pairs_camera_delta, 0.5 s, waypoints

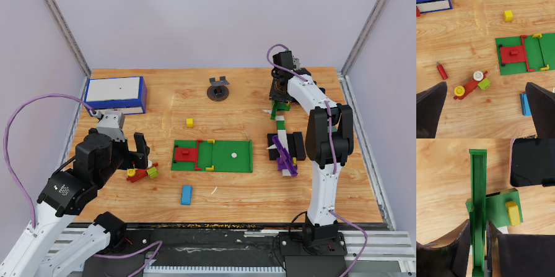R 263 -150 1100, 14 -4 99, 96 24 -12, 16. L -217 25 813, 20 -50 84, 98 10 -17, 90. Camera 958, -2 -52 -85

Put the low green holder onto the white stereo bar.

R: position x=+1 y=+4 z=+4 rotation rx=-0.8 ry=+0.3 rz=-0.1 grip=-16 | L: position x=+0 y=+0 z=+0 rotation rx=+0.1 ry=+0.0 rz=+0.0
